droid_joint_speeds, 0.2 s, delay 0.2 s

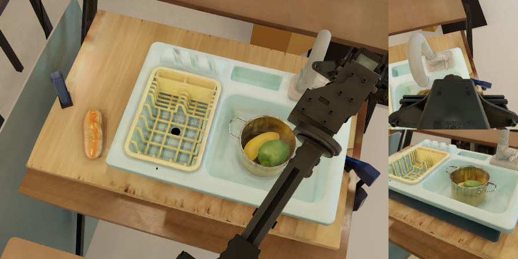R joints -18 2 -16 4 71 -7, 374 -115 238, 54 -12 -84, -22 -98 0, 0. Camera 4 -12 768, 41 13 -90, 30 -95 0

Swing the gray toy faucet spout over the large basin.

[-0.02, -0.01, -0.06, 0.02, 0.03, -0.02, 0.00]
